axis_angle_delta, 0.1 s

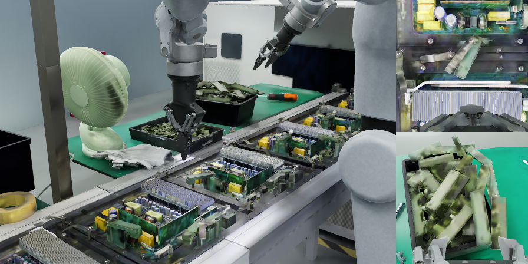R 538 -316 202, 64 -5 -77, -9 -100 0, 61. L 351 278 101, 1 0 -100, -100 0 -1, 0. Camera -253 948 449, 61 -73 -31, -76 -64 0

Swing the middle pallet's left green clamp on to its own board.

right position: 0.5 0.4 -0.2; rotation: -0.17 0.23 -0.96 1.6; gripper: 6.0
left position: -0.7 -1.9 -2.1; rotation: -0.76 -0.55 -0.36 0.1
